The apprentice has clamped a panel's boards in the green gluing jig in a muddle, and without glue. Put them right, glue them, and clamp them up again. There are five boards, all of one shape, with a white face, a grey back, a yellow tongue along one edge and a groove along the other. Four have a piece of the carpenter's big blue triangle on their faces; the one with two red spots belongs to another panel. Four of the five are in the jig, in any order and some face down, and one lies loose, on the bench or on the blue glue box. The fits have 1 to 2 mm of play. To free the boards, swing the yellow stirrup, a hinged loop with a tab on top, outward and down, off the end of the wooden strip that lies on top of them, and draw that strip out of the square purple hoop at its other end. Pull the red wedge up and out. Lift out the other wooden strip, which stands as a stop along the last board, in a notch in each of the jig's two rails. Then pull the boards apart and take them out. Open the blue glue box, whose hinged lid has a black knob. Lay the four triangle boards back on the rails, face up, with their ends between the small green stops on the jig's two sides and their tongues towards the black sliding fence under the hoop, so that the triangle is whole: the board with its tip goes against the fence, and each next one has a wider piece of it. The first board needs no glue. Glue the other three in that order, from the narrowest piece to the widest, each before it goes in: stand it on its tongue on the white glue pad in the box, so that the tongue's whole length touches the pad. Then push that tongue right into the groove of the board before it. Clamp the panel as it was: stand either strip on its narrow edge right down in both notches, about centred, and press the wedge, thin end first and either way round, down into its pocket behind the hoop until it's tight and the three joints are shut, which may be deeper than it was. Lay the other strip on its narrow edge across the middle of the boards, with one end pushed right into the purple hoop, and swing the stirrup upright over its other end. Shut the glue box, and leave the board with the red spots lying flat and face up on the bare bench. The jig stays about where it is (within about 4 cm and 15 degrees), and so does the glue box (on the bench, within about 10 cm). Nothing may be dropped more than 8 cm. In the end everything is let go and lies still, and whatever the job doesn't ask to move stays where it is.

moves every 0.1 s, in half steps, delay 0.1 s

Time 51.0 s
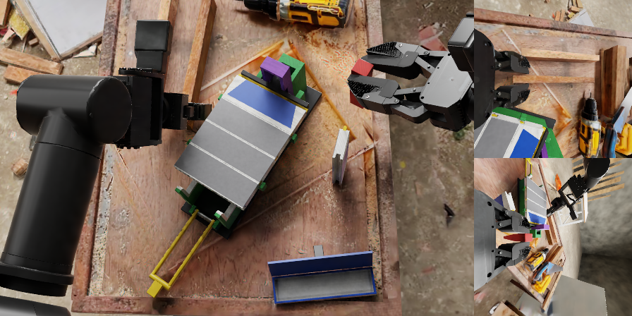C568 R510671341426543552557500582022e612600257 L439707349507591540599500483029e417626252

L505494505
L505494505
L504494507
L503468497
L500444485
L502430484
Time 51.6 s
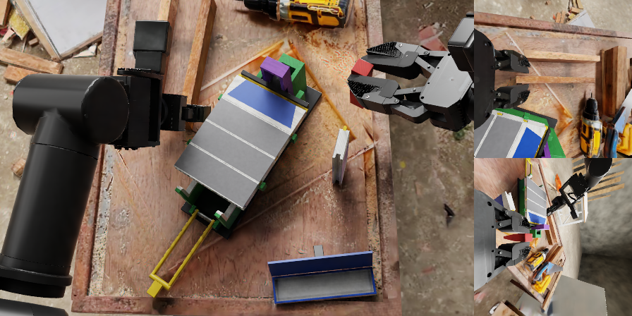C568 R510671341426543552557500582022e612600257 L438702346506592539599501483030e415627251

L502432480
L499442483513508504500e454506470
L494456486523518513500e432506455
L489468480526522520500
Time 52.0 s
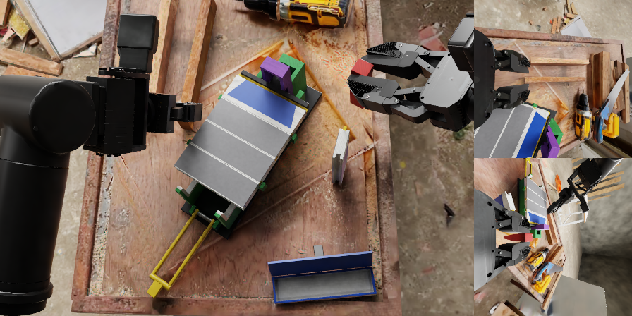C568 R510671341426543552557500582022e612600257 L436691342504589546597507478030e408629245

L498468479526524518500
L495466480526524518500
L493466479526522520500
L497466480526522518500e437480457
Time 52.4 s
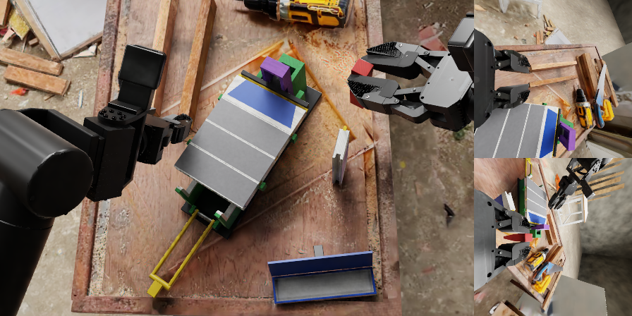C568 R510671341426543552557500582022e612600257 L434685338500579561590526466030e395629234

L502468480526524518500e437474457
L498468477526524520500
L504468478526524520500
L507474475526522520500
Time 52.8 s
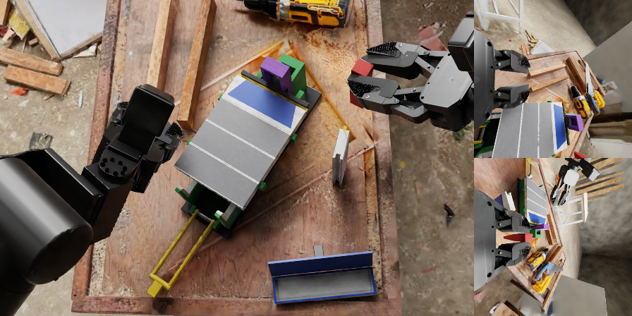C568 R510671341426543552557500582022e612600257 L432679334500566575579546460030e384624225

L510476474524524517500
L515478471524524517500
L512480472524524519500
L519482470524524517500
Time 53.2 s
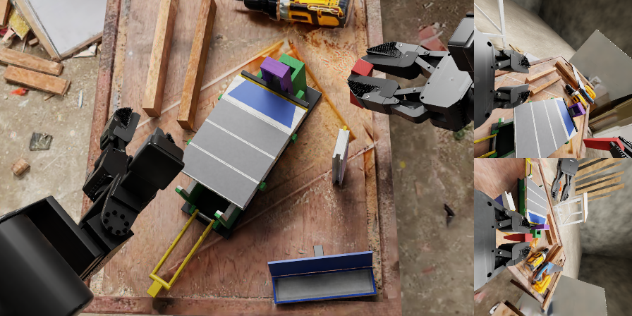C568 R510671341426543552557500582022e612600257 L432674329504552585565564458030e377620217

L519484470524524517500
L523486471524522517500
L523490469524522519500
L528490468524524519500
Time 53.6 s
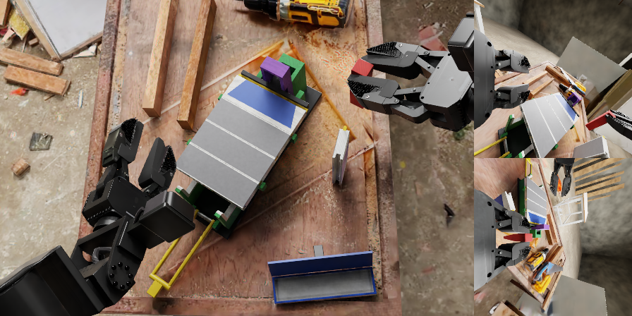C568 R510671341426543552557500582022e612600257 L435671323511537592549579463030e373616210

L528494466524524517500
L530494467524524517500
L528498466522522519500
L532498468524522519500
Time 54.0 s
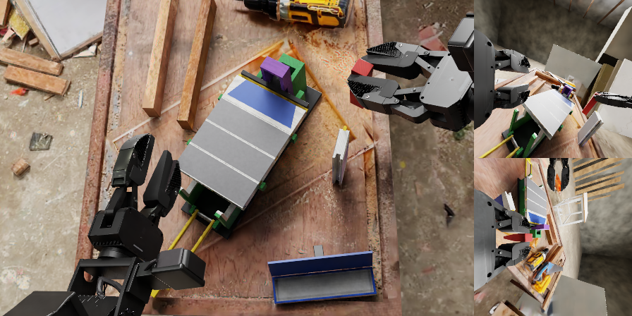C568 R510671341426543552557500582022e612600257 L440669317522523595531591471030e371614206

L532498468524522519500
L532502468524522519500
L532500468524524519500
L532500468524524519500
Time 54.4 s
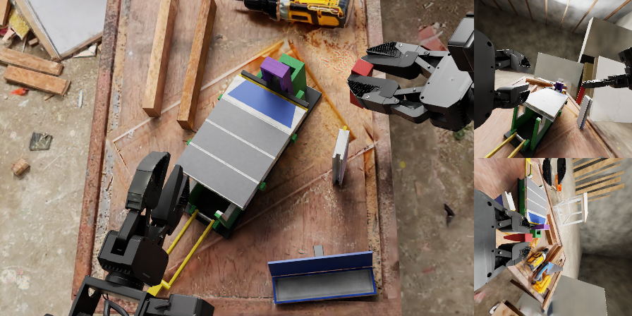C568 R510671341426543552557500582022e612600257 L446669310534509594514598485030e371614205

L530500469524522519500
L526530474518518516500
L524558480516516511500
L518548487507510506500
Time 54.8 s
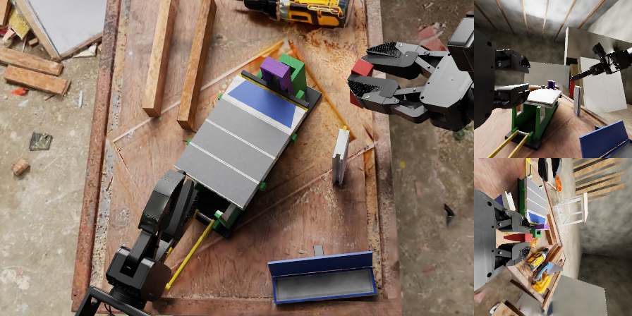C568 R510671341426543552557500582022e612600257 L449673305545500589501600500030e372617205

L512552493e520530502
L508554500e526536505
L506560500
L508548502
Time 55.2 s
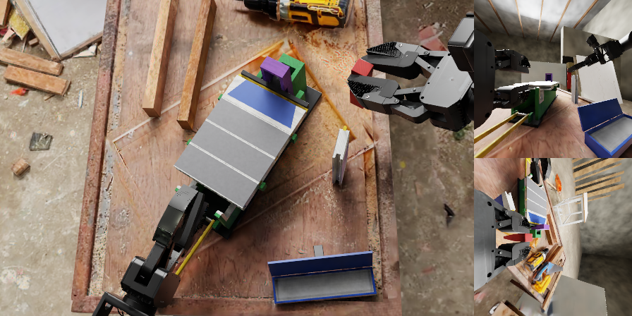C568 R510671341426543552557500582022e612600257 L450685304546500589500600500030e376622206

L508526500
L513508512
L519498522
L520496524
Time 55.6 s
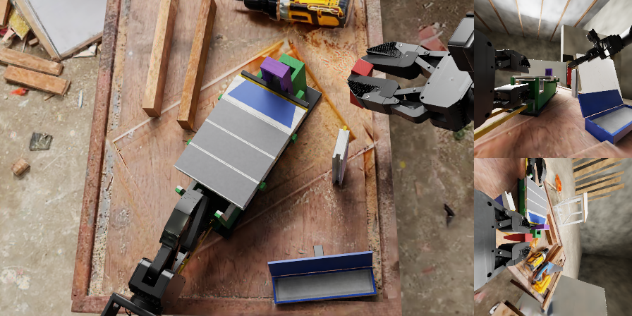C568 R510671341426543552557500582022e612600257 L451689306546501589500600499030e379625208

L514494523
L513496518
L513494518
L512496516
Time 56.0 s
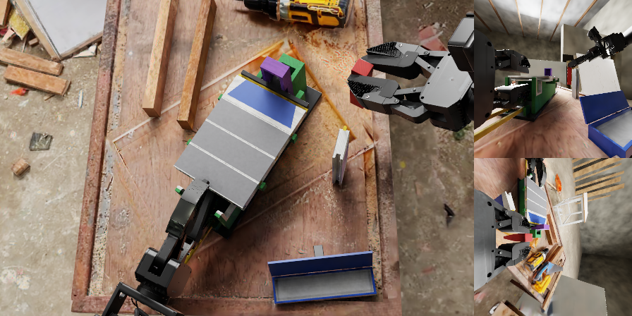C568 R510671341426543552557500582022e612600257 L453688309546501589500600499030e380626210

L512496516
L512496516
L511494513
L506494508
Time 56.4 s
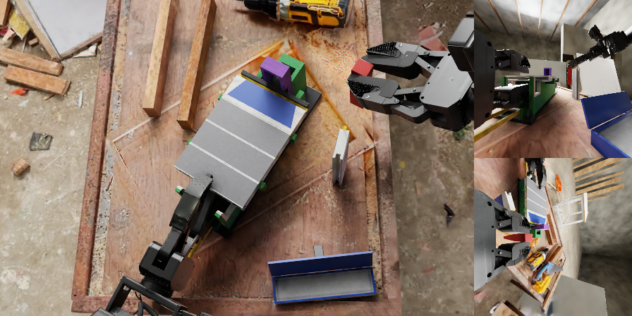C568 R510671341426543552557500582022e612600257 L454688311546501589500600499030e381627211

L507496504
L505496504
L505496504
L505496504
L505496504
L505496504
L505496504
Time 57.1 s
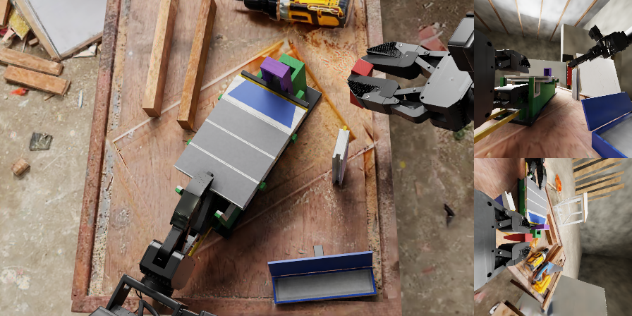C568 R510671341426543552557500582022e612600257 L454688311546500589500600499030e381627212

L503498503
hold
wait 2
L502500501500500500471
L500502500500500500471
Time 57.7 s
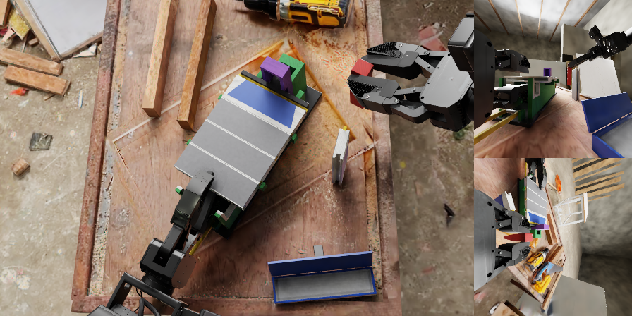C568 R510671341426543552557500582022e612600257 L455688311547500589500600499022e381627212

L500502500500500500479
L500500500500500500486
L500500500500500500486
L500500500500500500486
L493500488
L486500477
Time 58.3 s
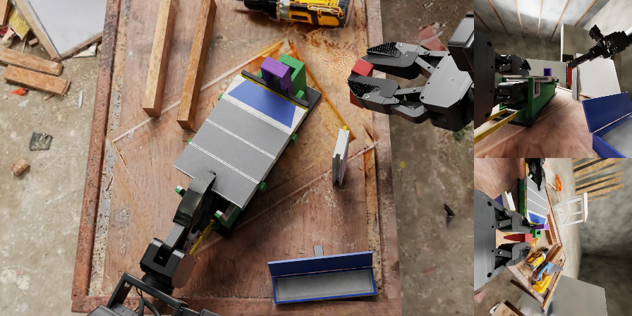C568 R510671341426543552557500582022e612600257 L454688311546500589500600500015e380626211

L485454481501500498490
L492410491499500498490
L485410502492500483490
L472436502485498471490
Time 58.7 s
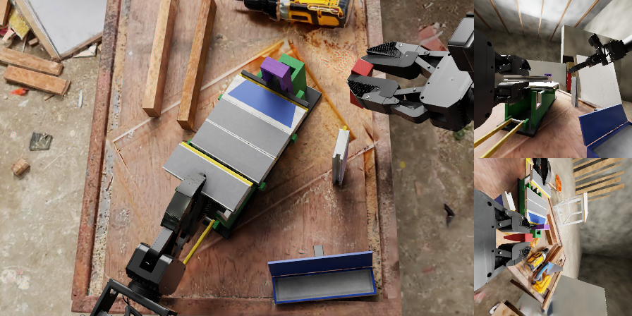C568 R510671341426543552557500582022e612600257 L452676309547501588506600496015e375620207

L468466501480498467490
L477474502480498467490
L476482504482498468490
L476486504482498468490
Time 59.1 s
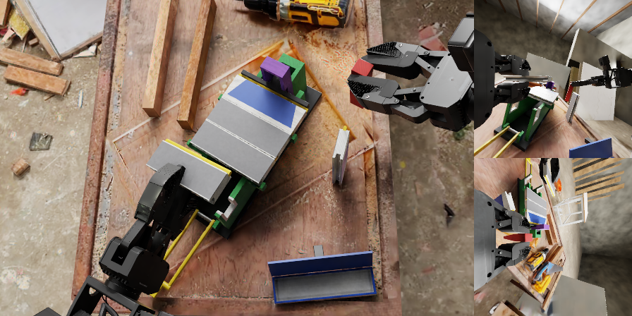C568 R510671341426543552557500582022e612600257 L447672309546503589526595483015e371614204

L472492504480496469490
L472494504480496469490
L472496504480496467490
L472500504480496467490
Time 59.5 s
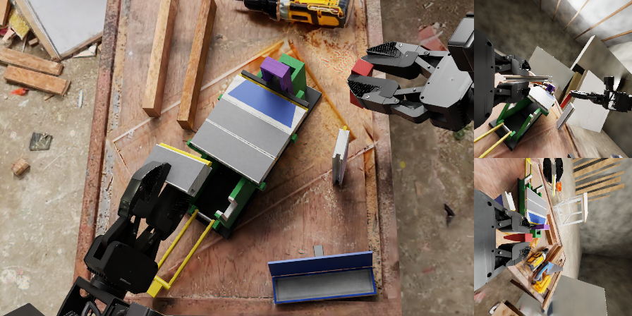C568 R510671341426543552557500582022e612600257 L442670309545505589551580469015e369612203

L472502504482496468490
L472504504482496468490
L472508502480496467490e502506486
L472508502480496467490e502506484
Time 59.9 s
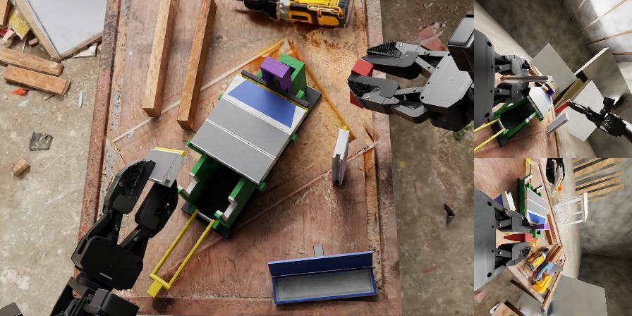C568 R510671341426543552557500582022e612600257 L438670310544507589567564462015e369611202

L470508502480494467490
L473508501480494467490
L475506501480494467490
L475508501480494467490
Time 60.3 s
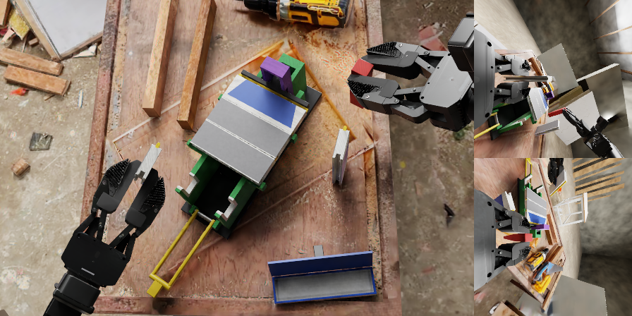C568 R510671341426543552557500582022e612600257 L432671311543509590583536457015e370613200

L477508500482496470490
L480508498484496477490
L482506499487496482490
L492504498493498490490
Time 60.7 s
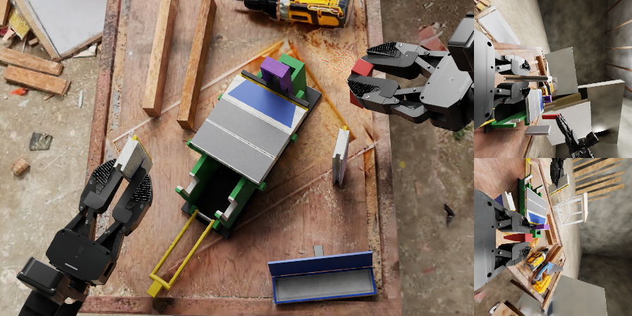C568 R510671341426543552557500582022e612600257 L427672312542512590589516457015e370613200

L495504496495498488490
L493504496492498483490
L488508497488498482490
L490506497490498485490
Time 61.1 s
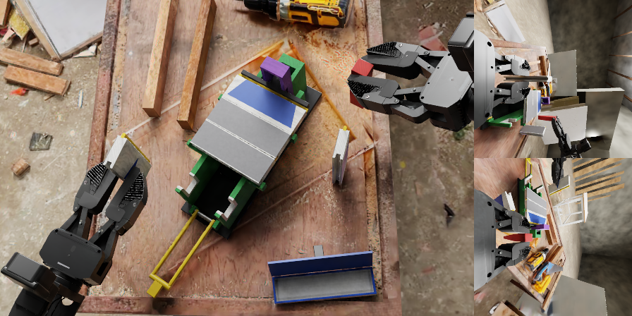C568 R510671341426543552557500582022e612600257 L426672312542512590590504457015e369613199

L495504496494498492490
L501502496
L501502496
L501504496
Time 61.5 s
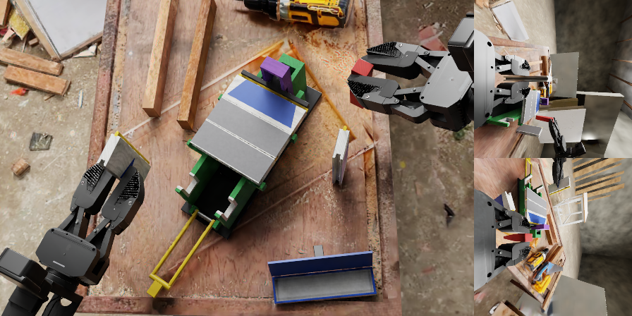C568 R510671341426543552557500582022e612600257 L425673312541512590591500458015e369612199

L501504496
L501504496
L501504496
L501504496
L501504496
L501502496
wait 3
L493514525
L485528552
L478530569502496501490
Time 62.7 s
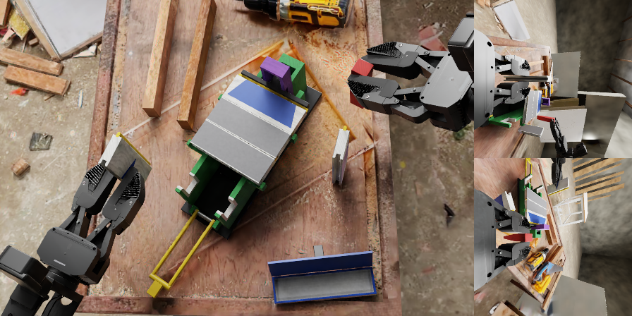C568 R510671341426543552557500582022e612600257 L424676316542514590591499458015e371615201

L485514546
L487516544
L482524557
L479524565
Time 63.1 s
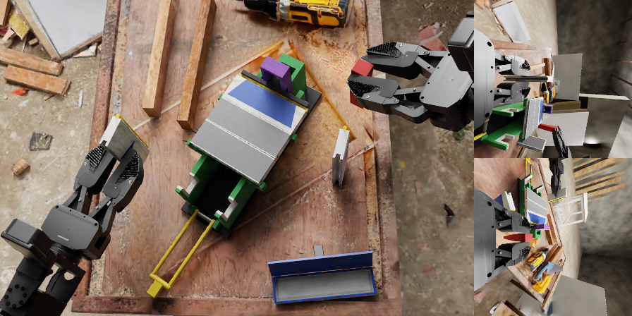C568 R510671341426543552557500582022e612600257 L421682326541514590591499459015e375620207

L485514546
L495520526
L500528515
L503532511
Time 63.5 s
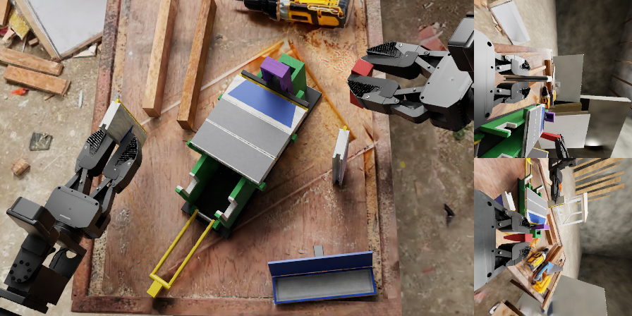C568 R510671341426543552557500582022e612600257 L419687332541513590591500459015e380626213

L502526509
L500518508e522522502
L500514506e519520499
L499514504
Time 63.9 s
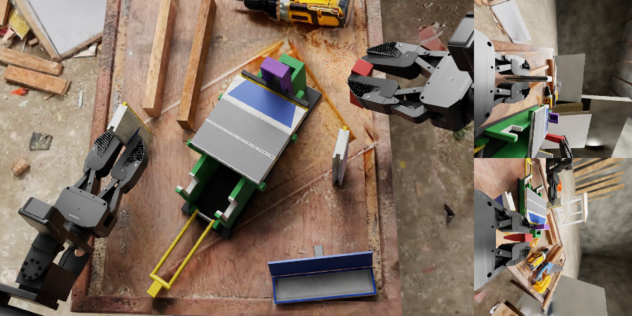C568 R510671341426543552557500582022e612600257 L419692333541513590591500459015e385630215

L499512504
L501510504
L500510506
L501508504
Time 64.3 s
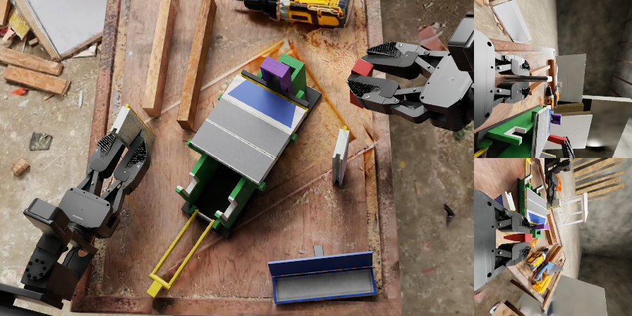C568 R510671341426543552557500582022e612600257 L419694333541512591591500459015e387632215

L499508502
L500506500
L500506500
L500506500
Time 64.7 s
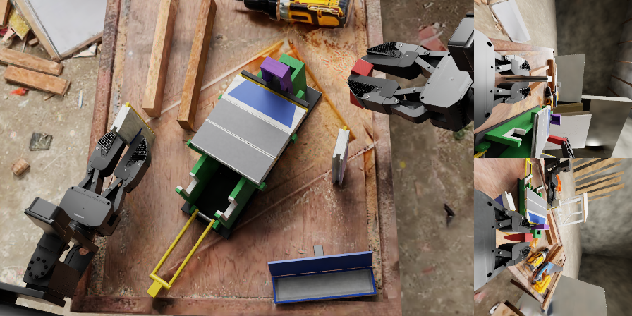C568 R510671341426543552557500582022e612600257 L419694334540512591591500459015e388633216

L501508498
L501506498
L500506500
L500508500
L501506498
L501506498
L501508498
L501508498
L501506498
L501506498498500499516
L501506498498500499516
L501506498498500499514
L500502500500500500507
hold
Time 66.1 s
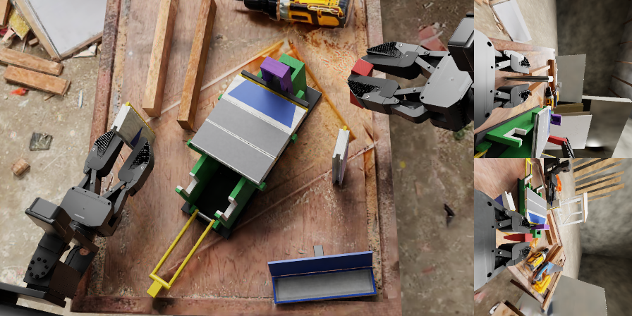C568 R510671341426543552557500582022e612600257 L419695334540512591591500459029e388633216

hold
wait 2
L490494476
L480488455
L471492440
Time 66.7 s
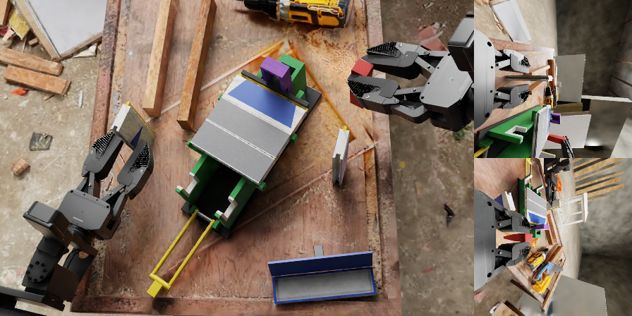C568 R510671341426543552557500582022e612600257 L417694330540512591591500459030e386631213

L474492438
L491480452506500514500
L506466466515502527500
L520454473518506530500
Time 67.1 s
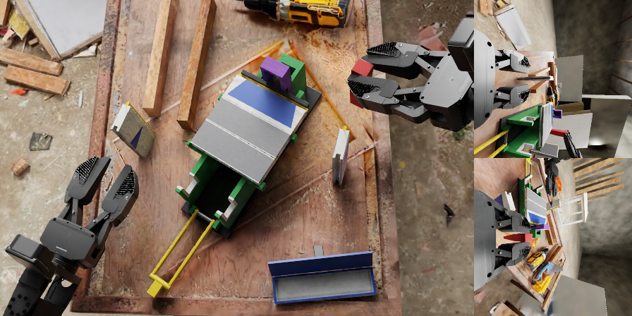C568 R510671341426543552557500582022e612600257 L415690320539512591591511459030e379626206

L515454475518504532500
L515456477518504532500
L517458478518504532500
L520460481518504532500
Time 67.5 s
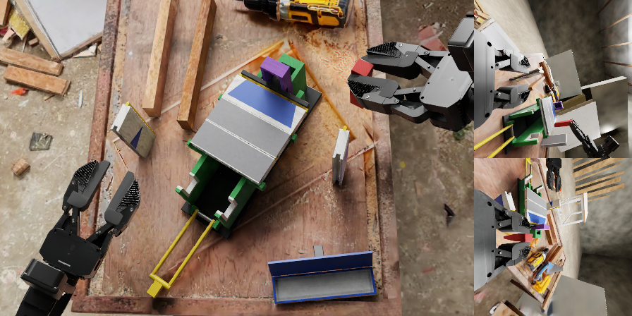C568 R510671341426543552557500582022e612600257 L419681315539509591584536460030e374620202

L523462484518506532500e484476477
L527466487520504533500e488482478
L526468489520502533500
L534474491518504532500
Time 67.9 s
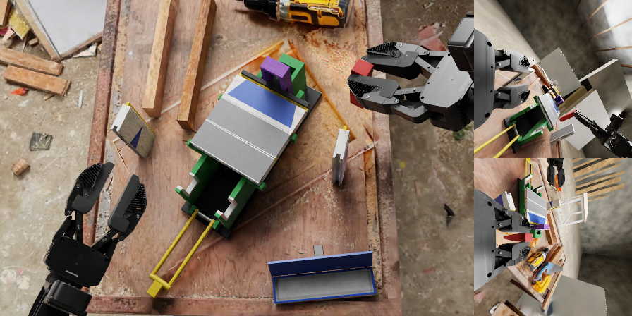C568 R510671341426543552557500582022e612600257 L424675312541506591571560464030e371616199

L535476495518504532500
L540478499520504533500
L542480499520504533500
L547484503518504530500
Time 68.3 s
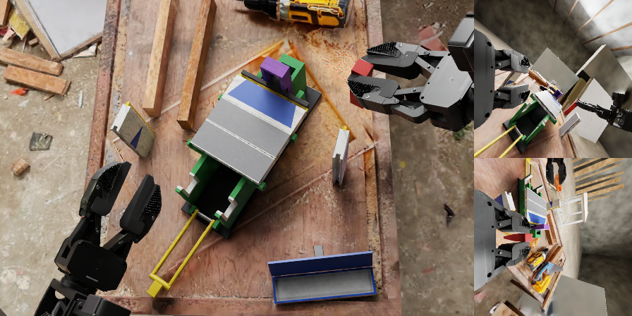C568 R510671341426543552557500582022e612600257 L432672311542504591553580472030e370614198

L551486504518504530500
L555488505520504531500
L555490505520504533500
L554492507518504532500
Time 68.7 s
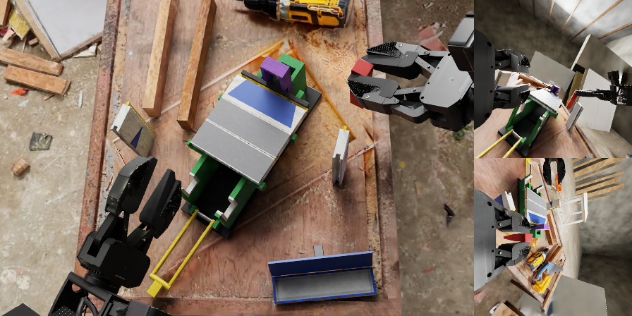C568 R510671341426543552557500582022e612600257 L442671312543502590532593482030e372617200

L554490507518504530500
L555492505520504531500
L555494505520504531500
L546524505514504525500
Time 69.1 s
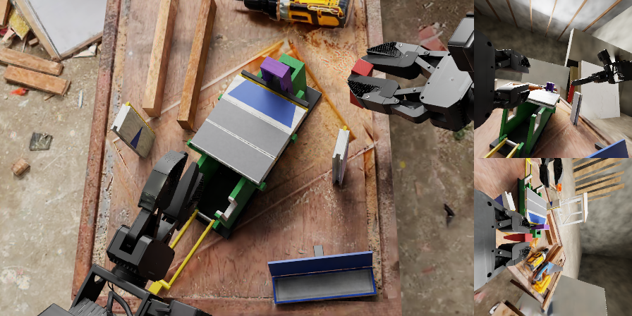C568 R510671341426543552557500582022e612600257 L453670313546501589509599495030e376622202

L536550504512502518500e536544512
L518548503505500512500e528534504
L504552499
L497554503
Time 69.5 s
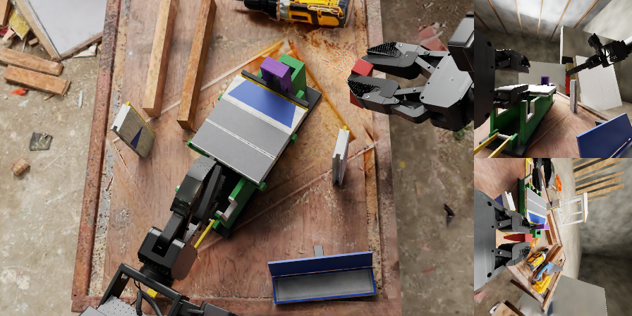C568 R510671341426543552557500582022e612600257 L457679313547500589501600500030e381628205

L500560500
L502550499
L505528510
L511508520
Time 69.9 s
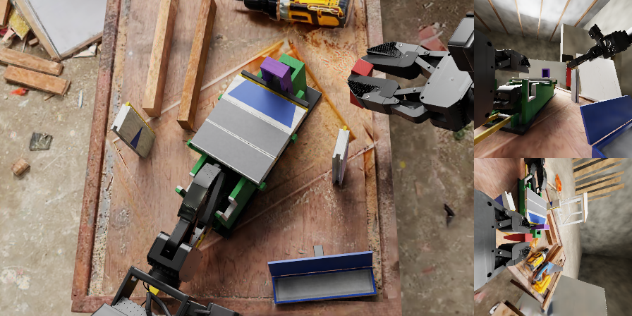C568 R510671341426543552557500582022e612600257 L458689314546501589500600499030e385632207

L512496522
L509496521
L505496518
L506496516
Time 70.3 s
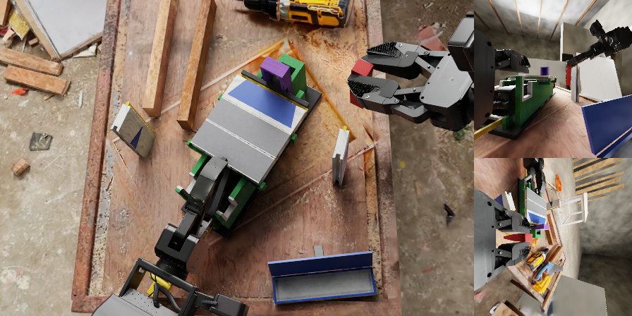C568 R510671341426543552557500582022e612600257 L460689317547501588500600499030e387634209

L504496516
L504496516
L504496516
L503496511
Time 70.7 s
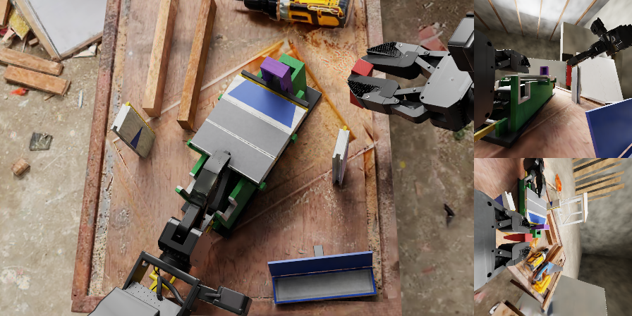C568 R510671341426543552557500582022e612600257 L461689320547501588500600499030e388634211

L500496506
L498496506
L499496504
L499498504
